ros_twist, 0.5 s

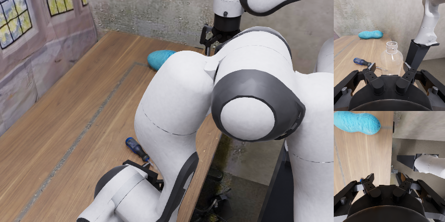R 325 -249 314, -1 -1 -100, -100 -3 1, 85. L 406 85 103, -16 -90 -41, -98 17 -1, 85. Camera 171 668 926, 26 -69 -68, -94 -35 0

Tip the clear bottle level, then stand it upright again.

right_twist: {linear: {x: 0.000, y: 0.000, z: 0.000}, angular: {x: 0.00, y: 0.00, z: 0.00}}
right_gripper: {position: 0.085}
left_twist: {linear: {x: 0.023, y: 0.126, z: 0.144}, angular: {x: 0.00, y: 0.00, z: 0.00}}
left_gripper: {position: 0.085}
